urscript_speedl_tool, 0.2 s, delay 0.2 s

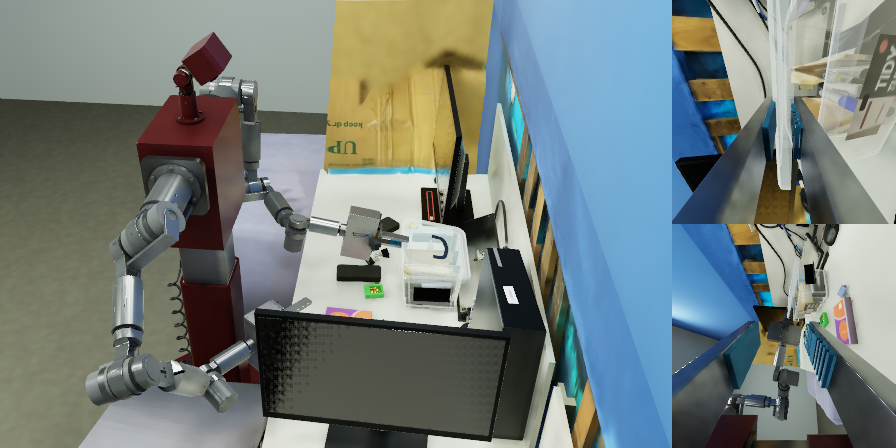R -74 1133 1290, 71 0 70, 0 100 0, 40. L 187 1162 1609, 98 18 -7, -18 98 1, 12. Camera 1314, 0 56 83, 100 0 0

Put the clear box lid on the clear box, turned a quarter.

speedl(in_tool([0.000, 0.000, 0.000, 0.00, 0.00, 0.00]), a=5) # right
rq_move(116) # right
speedl(in_tool([0.008, 0.006, -0.004, 0.00, 0.00, 0.00]), a=5) # left
rq_move(255) # left
